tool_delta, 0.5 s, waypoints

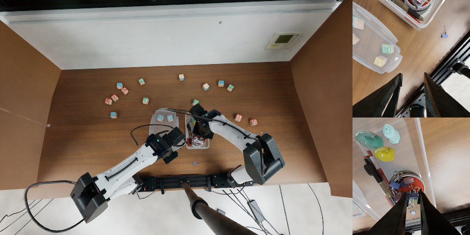R 141 845 228, 1 100 1, 95 0 -33, 18. L -32 791 122, 11 99 8, 59 0 -81, 38. Camera 918, 0 93 36, 100 0 0

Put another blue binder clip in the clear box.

R492503505500498499486 L500500500500500500501
